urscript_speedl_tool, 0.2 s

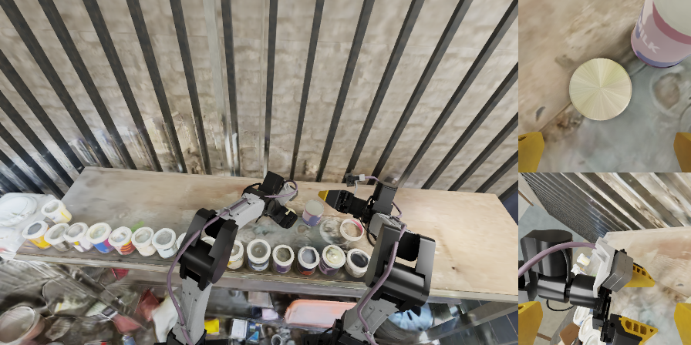R 222 658 510, -88 6 47, 33 78 53, 88. L 94 788 533, 43 82 37, 68 -3 -73, 86. Camera 872, 1 73 68, 100 -1 0

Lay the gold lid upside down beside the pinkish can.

speedl(in_tool([0.000, 0.000, 0.000, 0.00, 0.00, 0.00]), a=5) # right
rq_move(16) # right
speedl(in_tool([0.012, -0.001, -0.016, -0.01, 0.05, 0.00]), a=5) # left
rq_move(21) # left
